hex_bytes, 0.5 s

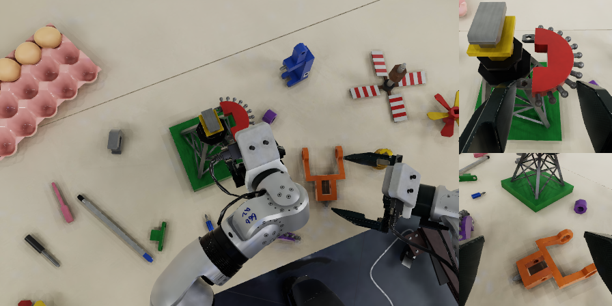R 182 739 163, -91 31 28, 28 -4 96, 82. L 20 718 234, -34 50 80, 92 2 38, 49. Camera 829, 0 96 28, 100 0 0

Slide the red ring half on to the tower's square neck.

8008008008008008000008057F9802800800800EFA
